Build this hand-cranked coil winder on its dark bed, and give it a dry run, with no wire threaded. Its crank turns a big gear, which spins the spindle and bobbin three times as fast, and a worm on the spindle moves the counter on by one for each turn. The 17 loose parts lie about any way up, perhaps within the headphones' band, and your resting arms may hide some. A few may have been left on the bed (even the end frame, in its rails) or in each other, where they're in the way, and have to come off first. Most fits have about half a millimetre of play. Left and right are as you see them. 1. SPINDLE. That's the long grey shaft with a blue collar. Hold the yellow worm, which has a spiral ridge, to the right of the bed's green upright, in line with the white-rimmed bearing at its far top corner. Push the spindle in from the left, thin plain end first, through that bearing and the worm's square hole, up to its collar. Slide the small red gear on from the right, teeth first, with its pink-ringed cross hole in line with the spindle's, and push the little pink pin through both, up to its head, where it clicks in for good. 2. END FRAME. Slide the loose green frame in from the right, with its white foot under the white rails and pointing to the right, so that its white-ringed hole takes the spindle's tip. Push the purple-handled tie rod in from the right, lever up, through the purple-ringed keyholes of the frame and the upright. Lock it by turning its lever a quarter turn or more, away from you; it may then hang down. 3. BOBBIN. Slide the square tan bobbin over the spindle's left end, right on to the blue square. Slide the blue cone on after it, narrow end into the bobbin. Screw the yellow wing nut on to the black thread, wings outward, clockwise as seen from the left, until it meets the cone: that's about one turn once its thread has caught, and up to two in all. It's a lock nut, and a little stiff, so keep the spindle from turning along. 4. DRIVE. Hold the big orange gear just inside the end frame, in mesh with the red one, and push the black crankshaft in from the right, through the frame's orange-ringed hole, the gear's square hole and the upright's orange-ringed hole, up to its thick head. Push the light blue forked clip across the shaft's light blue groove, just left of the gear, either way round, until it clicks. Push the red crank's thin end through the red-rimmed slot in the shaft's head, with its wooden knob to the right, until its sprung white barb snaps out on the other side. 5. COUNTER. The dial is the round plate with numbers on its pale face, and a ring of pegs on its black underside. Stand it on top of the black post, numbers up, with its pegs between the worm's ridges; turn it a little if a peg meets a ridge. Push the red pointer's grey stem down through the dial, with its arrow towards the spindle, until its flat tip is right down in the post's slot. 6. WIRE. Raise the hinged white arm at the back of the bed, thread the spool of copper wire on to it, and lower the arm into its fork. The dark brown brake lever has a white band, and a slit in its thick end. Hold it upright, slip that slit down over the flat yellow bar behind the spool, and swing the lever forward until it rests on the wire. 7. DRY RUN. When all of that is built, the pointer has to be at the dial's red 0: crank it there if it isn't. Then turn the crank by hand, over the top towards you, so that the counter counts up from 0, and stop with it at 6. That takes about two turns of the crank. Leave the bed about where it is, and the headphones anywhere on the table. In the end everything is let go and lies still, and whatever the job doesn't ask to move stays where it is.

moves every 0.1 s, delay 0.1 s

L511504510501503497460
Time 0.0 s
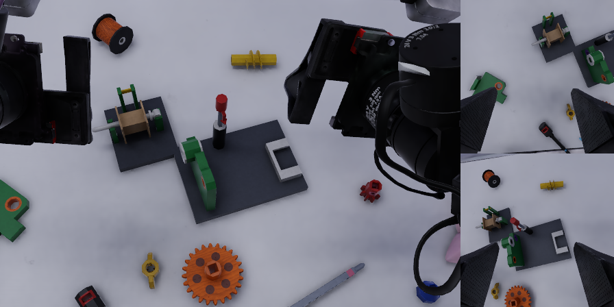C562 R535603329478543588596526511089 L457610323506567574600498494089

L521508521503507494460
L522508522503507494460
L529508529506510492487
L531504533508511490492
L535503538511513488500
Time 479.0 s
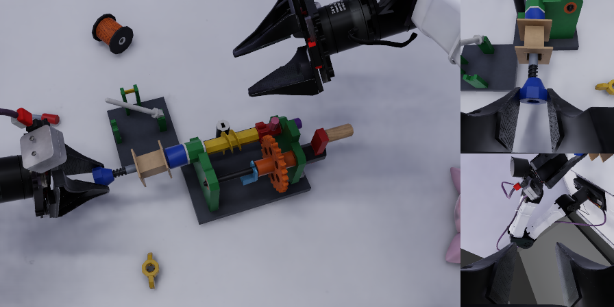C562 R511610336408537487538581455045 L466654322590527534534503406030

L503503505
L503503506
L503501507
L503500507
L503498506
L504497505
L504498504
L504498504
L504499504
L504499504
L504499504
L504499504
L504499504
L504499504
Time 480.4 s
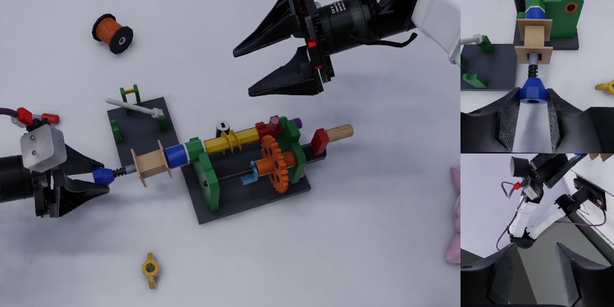C562 R511610336408537487538581455045 L466654322590527534534502406030

L500500500500500500490
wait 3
L501500500502501500490
L502499500503502500490
L502500501503502500490
L502500501503502500490
L502500501503502500490
L502501502503502500490
L502501502503502500490
L502501502503502500490
L502501503503502500490
L502502503503502500490
L502502503503502500490
L502502503503502500490
L502501503503502500490
L502501503503502500490
L502501503503502500490
L502501503503502500490
L502501503503502500490
L502501503503502500490
L502501503503502500490
L500501502503502500490
L500501502503502500490
L501501502503502500490
L501501502503502500490
L496501500503502500490
L495501500503502500490
L495502500
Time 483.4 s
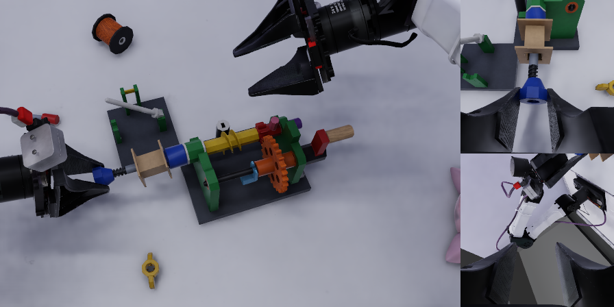C562 R511610336408537487538581455045 L466654322590527534534503406030

L495502500
L496502500
L497502500
L499502501
L500502502
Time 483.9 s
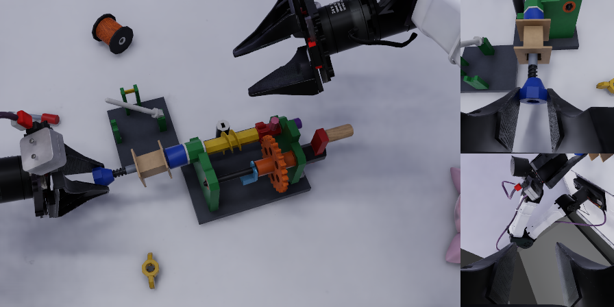C562 R511610336408537487538581455045 L466654322591526533533505406030

L500502502
L500502502
L499501502
L498501502
L500500500
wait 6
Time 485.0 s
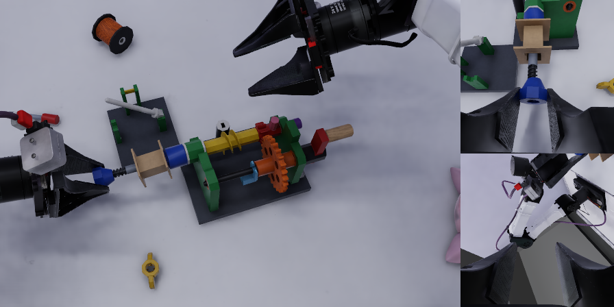C562 R511610336408537487538581455045 L466654322591526533533505406030

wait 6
L497500499
L497500499
L497501499
L498501499
L498502499
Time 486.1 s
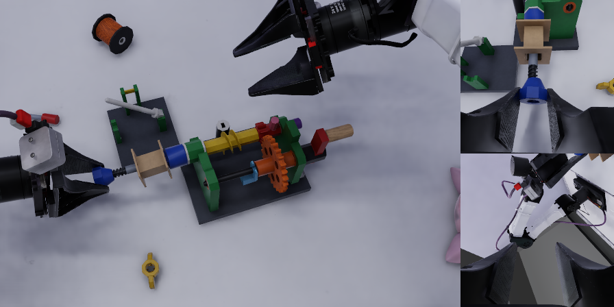C562 R511610336408537487538581455045 L466654322591526533533504406030

L499502500
L500502501
L500502501
L500502501
L498502501
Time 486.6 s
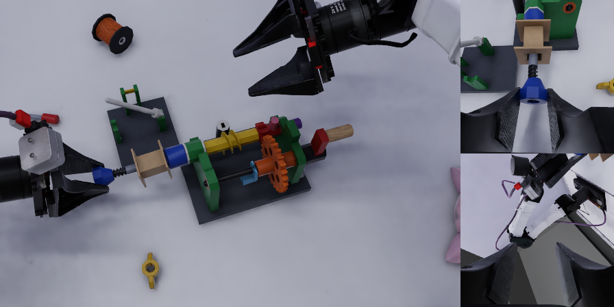C562 R511610336408537487538581455045 L466654322591525533533504406030

L497503502
L497503502
L498503501
L497502501
L497502501
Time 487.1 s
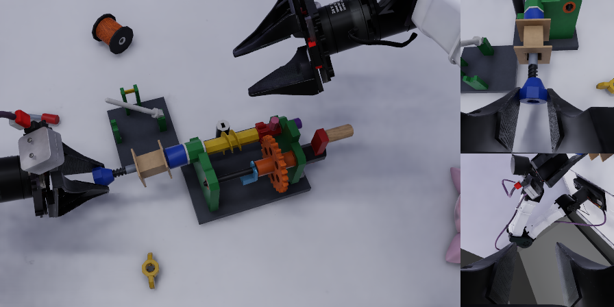C562 R511610336408537487538581455045 L466655322591525532532504405030

L497502501
L499502502
L501502502
L501501502
L502501503
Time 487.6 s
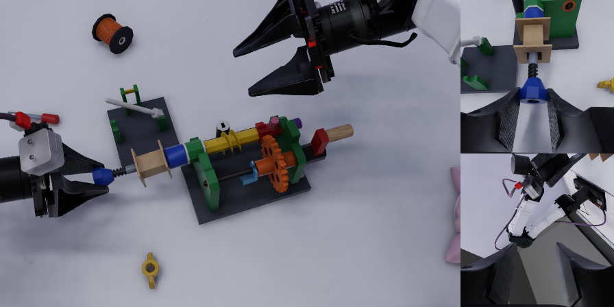C562 R511610336408537487538581455045 L466655322591525532532505405030

L503500504
L504500504
L500500500500500500490
hold
hold
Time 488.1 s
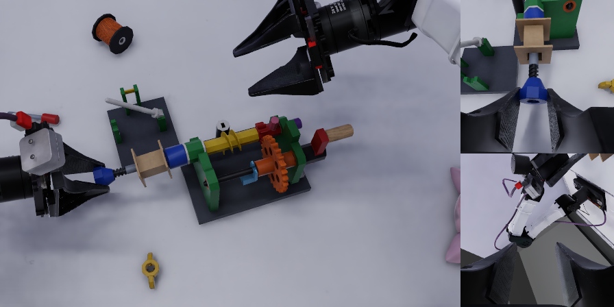C562 R511610336408537487538581455045 L466655322592525532532505405030

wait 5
L502500500498499501490
L503500501498498501490
L504499503497497501490
L505499503497496502490
L500500500500500500490
L500500500500500500490
L500500499
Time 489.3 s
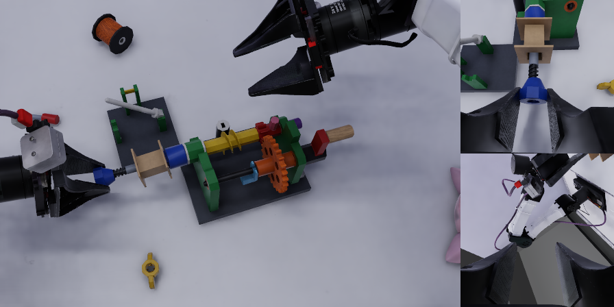C562 R511610336408537487538581455045 L466655322591526532533503406030

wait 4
L500499500
hold
L499499500
L499498500
L499498500
L500498500
L500497500
